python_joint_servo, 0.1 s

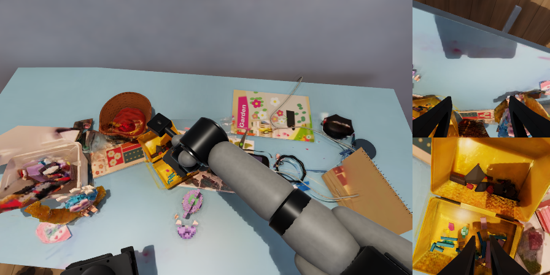R joints -38 -10 -45 -57 16 59 -14, 531 108 42, 25 31 -92, 77 -63 0, 15. L joints -80 71 -114 -124 -63 2 -43, 287 215 100, 34 8 -94, -25 97 0, 58. Camera 277 49 597, 49 -2 -87, -2 -100 1
right.servo_j([-0.659, -0.177, -0.790, -0.992, 0.285, 1.033, -0.242])
right.gripper.move(0.015)
left.servo_j([-1.388, 1.244, -1.995, -2.166, -1.094, 0.027, -0.747])
left.gripper.move(0.058)

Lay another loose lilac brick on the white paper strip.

right.servo_j([-0.655, -0.203, -0.777, -0.948, 0.263, 1.008, -0.246])
right.gripper.move(0.014)
left.gripper.move(0.059)
